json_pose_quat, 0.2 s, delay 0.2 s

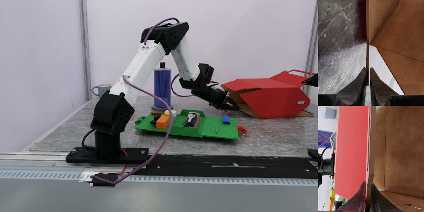R 416 -391 141, 72 65 -23, 7 -40 -91, 2. L 385 -126 35, 19 -88 -44, 7 -43 90, 2. Camera -551 157 300, 96 4 -26, 4 -100 0
{"right": {"position": [0.416, -0.391, 0.141], "rotation": [0.515, -0.762, 0.188, -0.345], "gripper": 0.002}, "left": {"position": [0.385, -0.126, 0.035], "rotation": [0.528, 0.843, 0.082, 0.061], "gripper": 0.002}}

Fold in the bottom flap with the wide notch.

{"right": {"position": [0.414, -0.384, 0.140], "rotation": [0.523, -0.761, 0.186, -0.335], "gripper": 0.000}, "left": {"position": [0.387, -0.122, 0.028], "rotation": [0.518, 0.848, 0.095, 0.061], "gripper": 0.015}}
